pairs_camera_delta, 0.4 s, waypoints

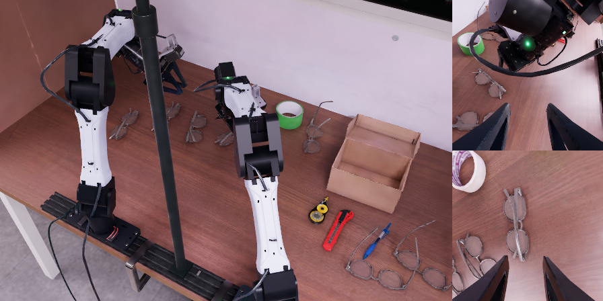R 33 -78 1351, 12 30 95, 58 75 -31, 37. L -126 -174 1241, 79 58 22, -18 55 -81, 39. Camera 1021, 0 -70 -72

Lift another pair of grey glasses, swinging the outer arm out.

R: position x=-17 y=+9 z=+24 rotation rx=-0.4 ry=-5.0 rz=-2.1 grip=-1 | L: position x=-4 y=-2 z=+2 rotation rx=-0.1 ry=-0.5 rz=-0.5 grip=+1
